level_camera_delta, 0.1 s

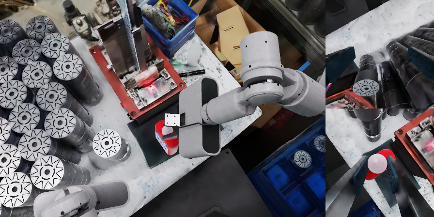R 14 671 148, -46 89 1, 3 0 100, 27. L -163 669 -11, -13 99 3, -98 -12 -17, 88. Camera 863, 0 96 30, 100 0 0

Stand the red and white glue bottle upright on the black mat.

R496509501500501500473 L500500500500500500499
